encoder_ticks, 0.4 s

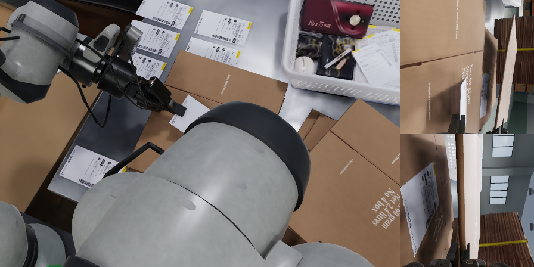R joints 59 38 23 -162 -69 85 112, 223 -227 91, 87 -49 -3, 3 -3 100, 7. L joints 17 20 -6 -145 -72 109 74, 381 120 102, 0 -94 -35, 0 -35 94, 2. Camera 68 -68 852, 35 16 -92, 38 -92 -1
2721,2485,2314,202,1260,3011,3327,7,2244,2275,1977,393,1223,3291,2889,2

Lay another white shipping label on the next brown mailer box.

2721,2485,2318,202,1260,3010,3327,0,2252,2284,1969,416,1224,3283,2874,0
